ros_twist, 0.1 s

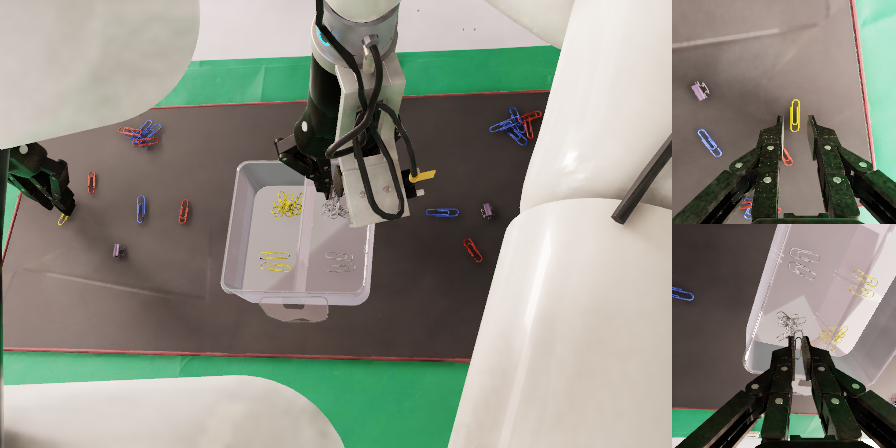R 427 -40 60, 1 23 -97, -32 92 22, 7. L 435 268 29, 0 0 -100, 31 95 0, 20. Camera 4 -205 865, 42 18 -89, 5 -98 -17

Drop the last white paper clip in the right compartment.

right_twist: {linear: {x: -0.008, y: -0.001, z: -0.037}, angular: {x: 0.00, y: 0.00, z: 0.00}}
right_gripper: {position: 0.000}
left_twist: {linear: {x: -0.004, y: 0.002, z: -0.029}, angular: {x: 0.00, y: 0.00, z: 0.00}}
left_gripper: {position: 0.020}
